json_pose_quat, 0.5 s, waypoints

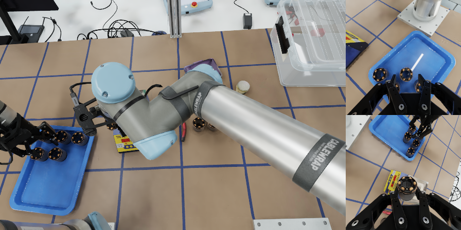R 433 198 215, 17 28 -94, 86 42 28, 51. L 381 502 90, -30 -23 -93, -61 79 0, 70. Camera 179 -8 793, 41 4 -91, -3 -100 -6
{"right": {"position": [0.433, 0.198, 0.215], "rotation": [0.001, -0.514, -0.841, -0.168], "gripper": 0.051}, "left": {"position": [0.381, 0.502, 0.090], "rotation": [0.182, 0.316, -0.929, 0.060], "gripper": 0.070}}

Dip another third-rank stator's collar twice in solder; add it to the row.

{"right": {"position": [0.537, 0.185, 0.192], "rotation": [-0.277, -0.234, -0.932, -0.018], "gripper": 0.011}, "left": {"rotation": [0.179, 0.315, -0.930, 0.060]}}
